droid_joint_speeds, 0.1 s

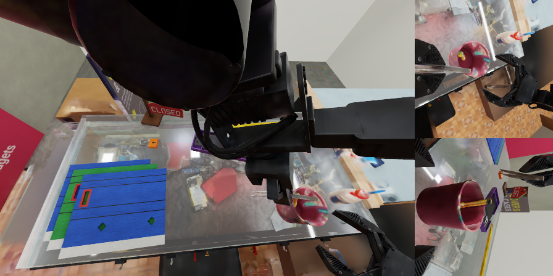R joints -52 -105 141 -108 -19 -66 -19, 141 -297 229, 72 61 -34, 64 -77 0, 103. L joints 62 163 77 -122 95 38 -17, 204 -158 349, -27 -51 -81, -91 40 6, 11. Camera 164 26 656, 50 -10 -86, -8 -99 7

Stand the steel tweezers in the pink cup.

[0.00, 0.00, 0.00, 0.00, 0.00, 0.00, 0.00, 0.00, 0.27, 0.13, 0.07, 0.14, -0.14, -0.35, 0.06, 1.00]
